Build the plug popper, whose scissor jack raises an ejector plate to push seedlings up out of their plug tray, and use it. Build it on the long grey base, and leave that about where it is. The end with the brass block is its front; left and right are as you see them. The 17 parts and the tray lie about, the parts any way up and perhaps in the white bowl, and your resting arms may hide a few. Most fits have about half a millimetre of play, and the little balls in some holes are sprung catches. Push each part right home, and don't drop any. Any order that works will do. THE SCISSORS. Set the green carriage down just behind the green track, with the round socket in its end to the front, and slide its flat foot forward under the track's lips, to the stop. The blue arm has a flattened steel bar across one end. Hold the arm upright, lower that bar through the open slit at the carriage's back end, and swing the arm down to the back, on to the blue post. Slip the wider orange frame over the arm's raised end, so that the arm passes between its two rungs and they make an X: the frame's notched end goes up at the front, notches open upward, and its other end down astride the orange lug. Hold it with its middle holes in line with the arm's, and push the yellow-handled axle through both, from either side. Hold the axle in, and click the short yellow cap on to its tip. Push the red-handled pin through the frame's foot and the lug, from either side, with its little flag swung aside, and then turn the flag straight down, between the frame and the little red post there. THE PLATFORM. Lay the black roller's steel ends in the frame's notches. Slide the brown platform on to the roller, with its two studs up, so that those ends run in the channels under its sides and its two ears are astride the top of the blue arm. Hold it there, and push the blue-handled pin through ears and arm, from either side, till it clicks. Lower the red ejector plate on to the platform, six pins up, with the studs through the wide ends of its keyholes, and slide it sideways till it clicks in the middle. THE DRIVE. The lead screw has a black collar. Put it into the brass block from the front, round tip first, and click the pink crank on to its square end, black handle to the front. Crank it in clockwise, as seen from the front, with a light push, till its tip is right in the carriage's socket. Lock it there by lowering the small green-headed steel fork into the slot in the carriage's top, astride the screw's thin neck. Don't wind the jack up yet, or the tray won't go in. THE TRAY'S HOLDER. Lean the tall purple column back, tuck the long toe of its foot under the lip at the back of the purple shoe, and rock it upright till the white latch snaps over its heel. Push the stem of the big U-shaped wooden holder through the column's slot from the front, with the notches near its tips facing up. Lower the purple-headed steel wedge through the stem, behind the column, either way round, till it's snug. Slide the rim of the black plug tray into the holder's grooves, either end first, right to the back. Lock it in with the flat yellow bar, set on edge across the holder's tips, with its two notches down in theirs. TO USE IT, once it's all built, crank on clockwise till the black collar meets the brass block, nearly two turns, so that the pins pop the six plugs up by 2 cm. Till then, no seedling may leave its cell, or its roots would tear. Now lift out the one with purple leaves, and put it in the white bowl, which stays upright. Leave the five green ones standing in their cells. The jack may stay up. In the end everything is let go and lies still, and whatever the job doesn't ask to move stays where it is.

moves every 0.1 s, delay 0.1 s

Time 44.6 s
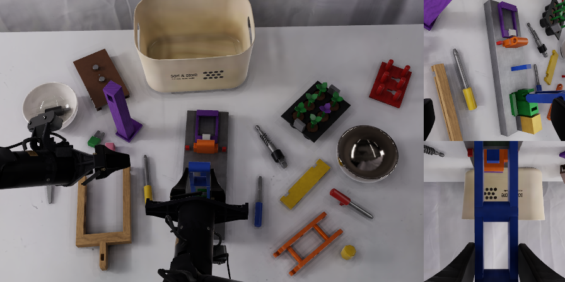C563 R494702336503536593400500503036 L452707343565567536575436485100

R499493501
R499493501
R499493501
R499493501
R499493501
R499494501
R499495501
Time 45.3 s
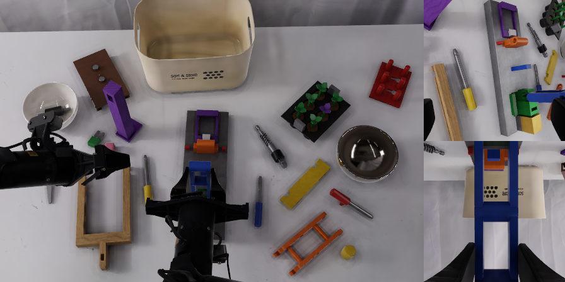C563 R494701336503535594400500503036 L452707343565567536575436485100

R499497500
R499498500
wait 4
R501503501
R503505501
R503508502
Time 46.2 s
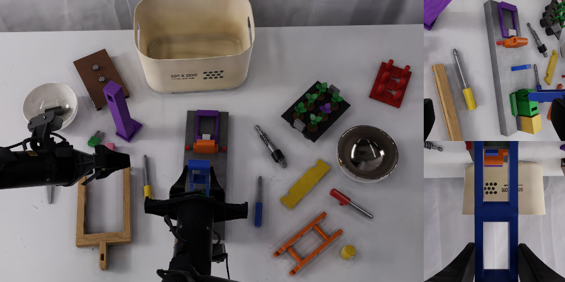C563 R494700337503533594400499503036 L452707343565567536575436485100

R503508501
R503507501
R503506501
R503505501
R502504501
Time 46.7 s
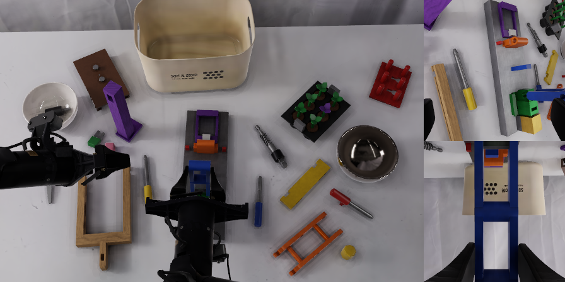C563 R494701337503533594400499503036 L452707343565567536575436485100

R501504500
R501503500
R501503500
R501503501
R501503500
R501504500
R501504501
R501503501
R501503500
R501504500
R501503500
R501503501
R501503501
R501503500
R501503500
R501503500
R501503501
R501503500
R501503500
R501503500
R500503500
R500502501
R500502501
R500502501
R500502501
R501502501
R501502501
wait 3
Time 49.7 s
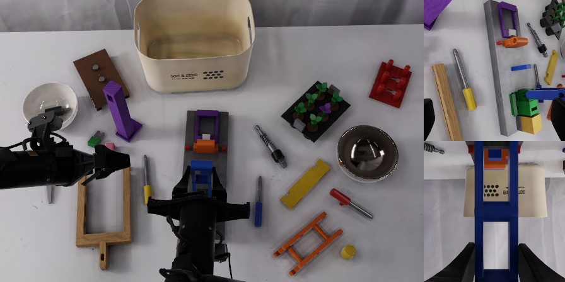C563 R495702337503533594400499503036 L452707343565567536575436485100

R500504500500500500506
R500506500
R500507500
R500509500
R499509500
R500510499
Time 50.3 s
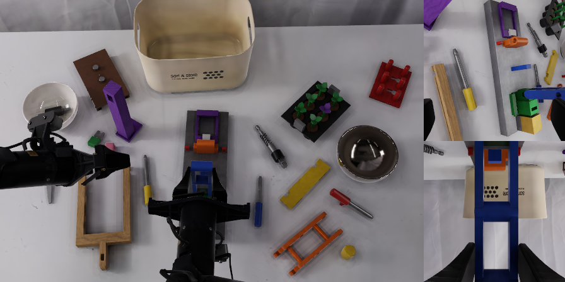C563 R495703337503533594400499503036 L452707343565567536575436485100

R500510499
R499510499
R499510499
R499510499
R499510499
R499510499
R499510499
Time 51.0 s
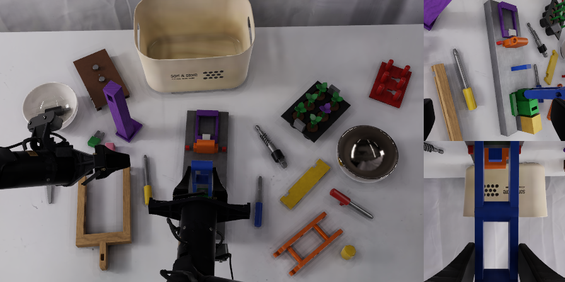C563 R495703337503531595400499503036 L452707343565567536575436485100

R499509498
R499509498
R499509498
R499509498
R499509498
R499509498
R499508498
R499508498
R499508498
R499508498
R499504498
R499499498
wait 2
R499496499
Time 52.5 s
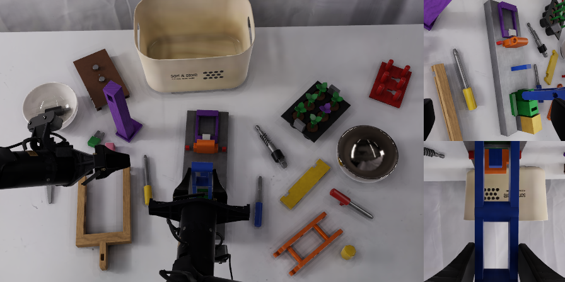C563 R495705337503533594400499504036 L452707343565567536575436485100

R500489500
R500488500
R500489500
R500489500
R500489500
R500489500
R500489500
R500490500
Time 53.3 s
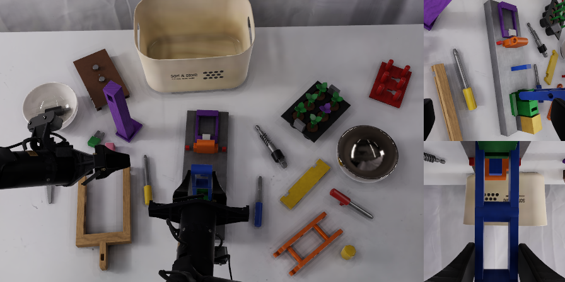C563 R495706337503535594400500503036 L452707343565567536575436485100

R500490501
R501492501
R501494501
R500495501
R500496501
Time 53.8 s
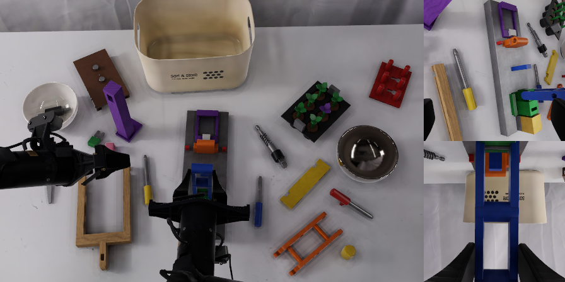C563 R495705337503534594400500503036 L452707343565567536575436485100

R500496501
R500496501
R500496501
R500496501
R500496501
R500496501
R500497501
R500497501
R500498500
R500498500
R500498501
R501498501
R501498501
R500498500
R500498500
R500498500
R501491501
R501485501501500499500
R500486501
R500491500
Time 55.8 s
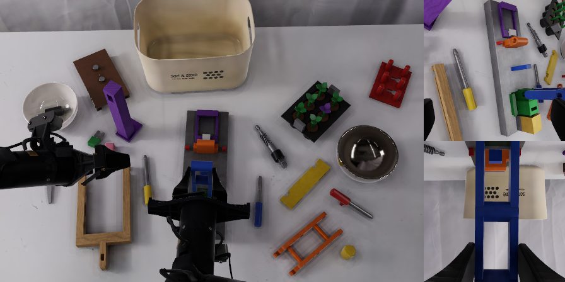C563 R495702337503533594400500503036 L452707343565567536575436485100

hold
R502502500
R502503500
R502502500
R502502500
R502503500
R502503500
R502502499
R502503500
R502503500
R502503499
R502505500
R502509500
R502509500
R502509499
R502509499
